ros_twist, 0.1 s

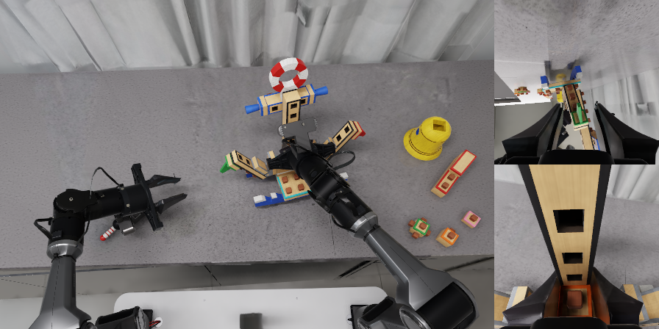R 395 -110 142, 77 17 -61, 24 -97 3, 31. L 287 160 138, 39 -77 -51, 91 39 11, 34. Camera -6 -8 888, 42 1 -91, -2 -100 -2

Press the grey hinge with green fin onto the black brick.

right_twist: {linear: {x: 0.021, y: 0.066, z: -0.014}, angular: {x: -0.02, y: 0.11, z: 0.34}}
right_gripper: {position: 0.000}
left_twist: {linear: {x: -0.041, y: 0.098, z: -0.021}, angular: {x: 0.34, y: 0.21, z: 0.22}}
left_gripper: {position: 0.032}
